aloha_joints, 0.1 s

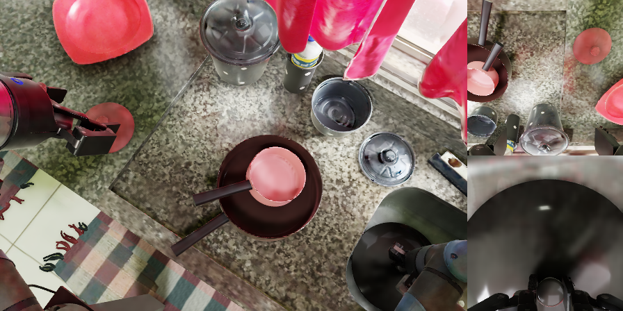R joints 81 -48 115 -157 -90 2, 550 -253 39, 0 0 -100, 17 98 0, 27. L joints 73 -126 113 -103 -84 -13, 369 366 588, 45 -1 -89, 2 100 0, 87. Camera 296 83 1108, 24 16 -96, 55 -84 0
[1.280, -2.206, 1.968, -1.798, -1.459, -0.229, 0.99, 1.421, -0.841, 2.006, -2.741, -1.579, 0.036, 0.31]

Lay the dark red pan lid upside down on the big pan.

[1.341, -2.014, 1.857, -1.826, -1.580, 0.098, 0.53, 1.422, -0.973, 2.023, -2.641, -1.584, 0.068, 0.00]
